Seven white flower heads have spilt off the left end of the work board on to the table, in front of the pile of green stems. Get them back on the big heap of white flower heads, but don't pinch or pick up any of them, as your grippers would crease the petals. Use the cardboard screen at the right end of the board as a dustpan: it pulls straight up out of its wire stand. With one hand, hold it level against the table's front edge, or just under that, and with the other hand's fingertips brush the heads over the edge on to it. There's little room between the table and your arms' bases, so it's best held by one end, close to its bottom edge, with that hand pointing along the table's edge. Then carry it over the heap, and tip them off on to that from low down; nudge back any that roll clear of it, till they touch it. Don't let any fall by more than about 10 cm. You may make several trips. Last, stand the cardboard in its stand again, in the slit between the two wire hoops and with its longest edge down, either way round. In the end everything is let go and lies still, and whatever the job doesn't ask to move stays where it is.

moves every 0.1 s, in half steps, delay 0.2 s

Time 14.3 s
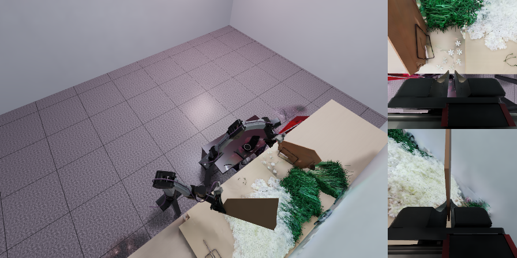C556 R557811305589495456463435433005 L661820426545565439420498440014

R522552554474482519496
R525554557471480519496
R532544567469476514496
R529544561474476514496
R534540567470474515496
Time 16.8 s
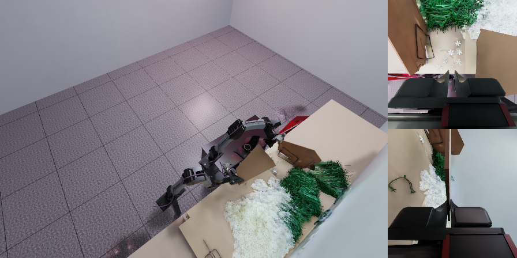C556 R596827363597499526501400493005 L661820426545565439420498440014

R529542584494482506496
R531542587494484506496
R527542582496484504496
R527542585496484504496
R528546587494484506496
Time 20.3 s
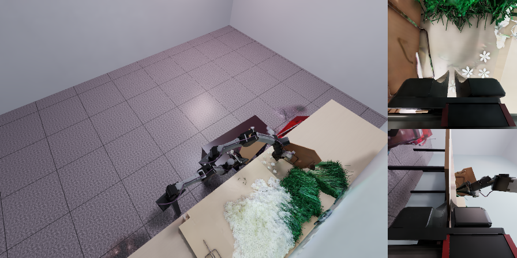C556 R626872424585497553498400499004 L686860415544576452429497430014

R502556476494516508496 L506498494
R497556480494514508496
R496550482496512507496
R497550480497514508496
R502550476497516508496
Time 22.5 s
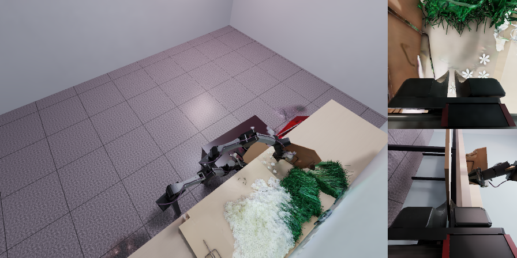C556 R629880413594502535501400502004 L687859414545576453429498430014

R497480523503492497496
R498480516
R501480510
R503480503
R504480499
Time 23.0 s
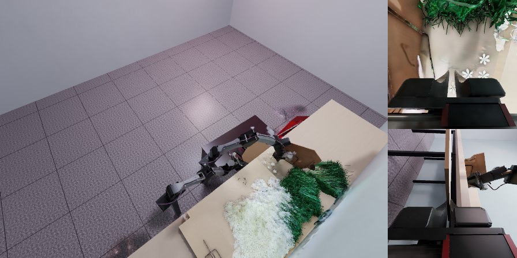C556 R628880416592502539502400501004 L687859414545576453429498430014

R504480499
R504484499
R503492497
hold
R500504497
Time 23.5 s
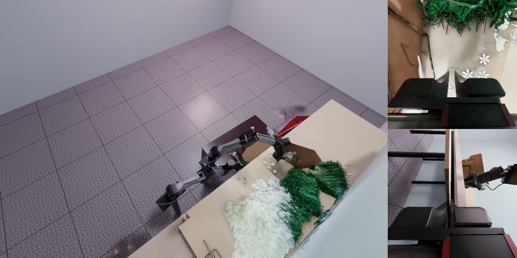C556 R629878417592501539500400501004 L687859414545576453429498430014

R500504497
R500504497
R500504497
R500504497
R500504497
hold
R500504497
R500504497
L499508501
L499516501
L491526506
L483538508
L467544515498498507500
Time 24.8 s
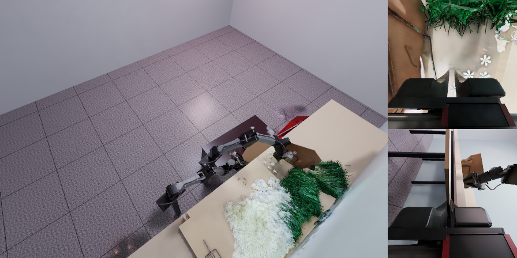C556 R629877417592500539500400500004 L689859414547575453429501430014

L460542522500498508500
L454528528500500508500
L458510535
L443510550501498507500
L434512564503498506500
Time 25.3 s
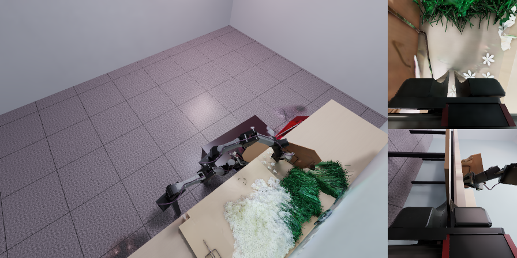C556 R629877417592500539500400500004 L687864414547574451428500430014

L428512573504498507500
L427512574506498506500
L425514572506498506500
L424514571506498506500
L425514570506498506500
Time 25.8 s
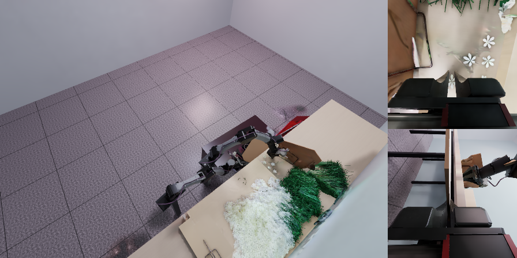C556 R629877417592500539500400500004 L678864423547573451428499430014

L425512570506498506500
L424512568504500507500
L421512568504500507500
L436476551504500504500
L447442535506500506500
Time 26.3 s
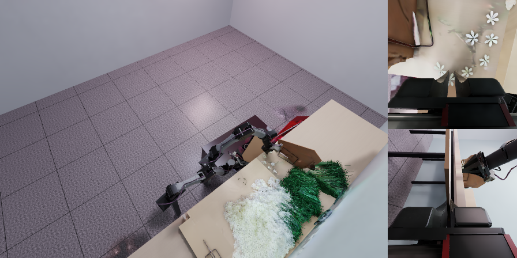C556 R629877417592500539500400500004 L669864434548573451429499430014

L480444491506504503500
L516446459507508493500
L532454450506508492500
L535460433504508493500
L539464434503504494500
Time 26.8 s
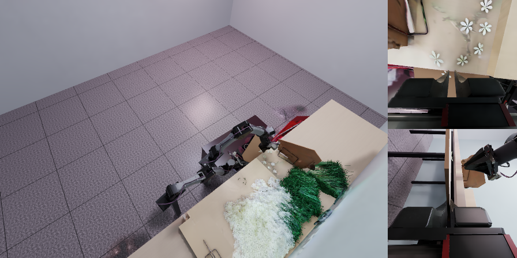C556 R629877417592500539500400500004 L663861434542576450427495432014

L535474441501502496500
L535484438501502499500
L532494435501502501500
L528504440
L528508437500502506500
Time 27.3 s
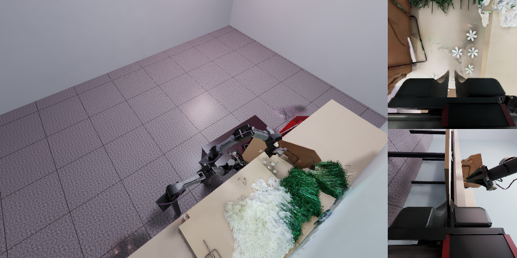C556 R629877417592500539500400500004 L671855419542575448422500437014

L531506437500502506500
L529504441
L529510441
L536516443500496506500
L526518461501496507500
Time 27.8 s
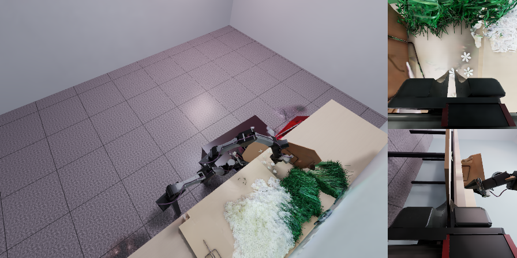C556 R629877417592500539500400500004 L679855404540574446419500441014

L516526473501494507500
L514528480503494506500
L509530494501494504500
L501532504
L490530518
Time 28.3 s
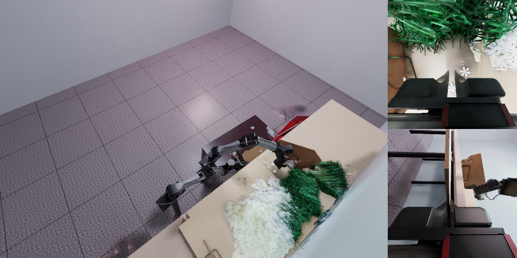C556 R629877417592500539500400500004 L685859395539575446419499441014

L480534525503496506500
L467540532503496509500
L464532538501498507500
L467516546501498504500
L462510553504496504500
